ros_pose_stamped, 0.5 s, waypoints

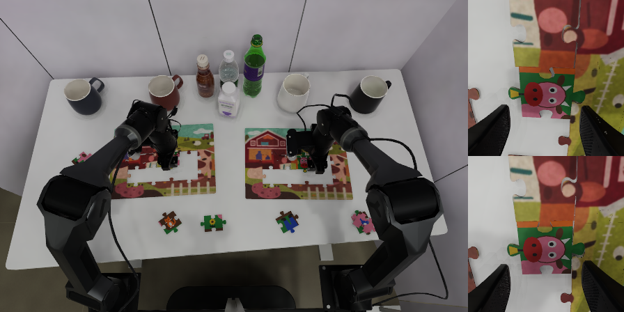R 341 -242 28, -4 1 -100, 100 -4 -4, 56. L 362 163 27, -3 -7 -100, 100 4 -3, 55. Camera 11 -3 848, 39 -2 -92, -3 -100 1
right_pose: {position: {x: 0.3410, y: -0.2416, z: 0.0279}, orientation: {x: -0.720, y: -0.694, z: 0.009, w: 0.017}}
right_gripper: {position: 0.0556}
left_pose: {position: {x: 0.3617, y: 0.1629, z: 0.0271}, orientation: {x: 0.693, y: 0.720, z: -0.036, w: 0.014}}
left_gripper: {position: 0.0550}

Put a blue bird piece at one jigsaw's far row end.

right_pose: {position: {x: 0.2937, y: -0.2757, z: 0.0547}, orientation: {x: -0.767, y: -0.642, z: -0.002, w: 0.015}}
right_gripper: {position: 0.0550}
left_pose: {position: {x: 0.3128, y: 0.2277, z: 0.0537}, orientation: {x: 0.770, y: 0.637, z: -0.020, w: 0.018}}
left_gripper: {position: 0.0552}
